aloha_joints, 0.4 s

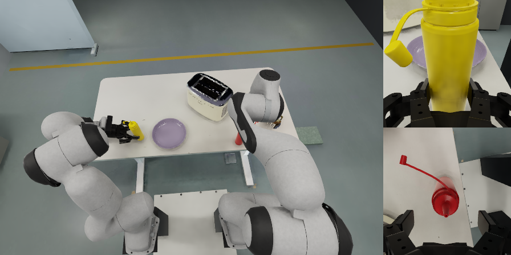R joints -6 -30 -3 -144 0 112 49, 373 -300 198, -3 3 -100, -98 19 3, 78. L joints 22 16 8 -130 -56 92 106, 433 266 59, 2 -93 -37, -100 -3 2, 42. Camera -82 -31 1036, 48 -1 -88, -5 -100 -2
[0.380, 0.279, 0.144, -2.278, -0.979, 1.603, 1.844, 0.50, -0.097, -0.530, -0.048, -2.513, -0.001, 1.950, 0.850, 0.91]

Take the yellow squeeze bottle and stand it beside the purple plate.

[0.380, 0.306, 0.142, -2.246, -0.965, 1.596, 1.866, 1.00, -0.097, -0.553, -0.043, -2.548, -0.026, 1.995, 0.838, 0.91]
